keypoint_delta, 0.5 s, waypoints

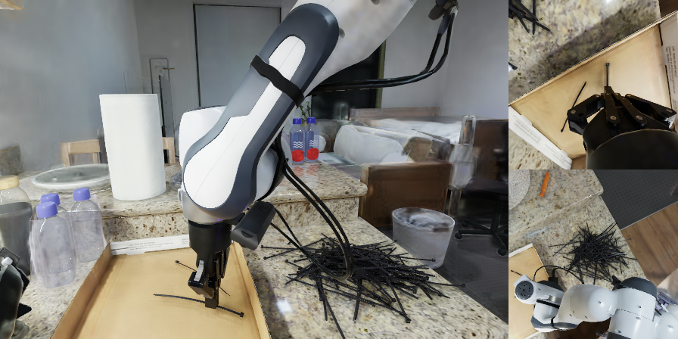R -83 368 479, -3 100 0, -26 -1 -96, 3. Camera 399, 0 25 97, 100 1 0

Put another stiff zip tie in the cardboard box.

R499502504496500498498500507
